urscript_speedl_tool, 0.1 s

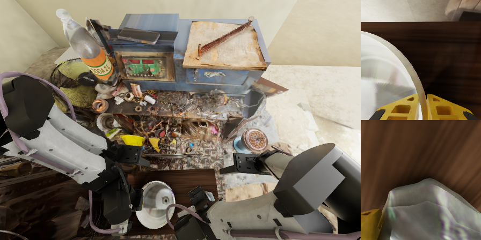R 63 619 -94, 1 100 1, -49 0 87, 72. L -199 592 -105, 13 85 -51, -99 10 -9, 6. Camera 586, -3 90 44, 100 4 0

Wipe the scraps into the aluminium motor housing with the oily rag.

speedl(in_tool([0.033, -0.001, -0.058, 0.01, 0.15, 0.00]), a=5) # right
rq_move(97) # right
speedl(in_tool([0.031, -0.011, -0.032, 0.05, 0.06, 0.00]), a=5) # left
rq_move(255) # left
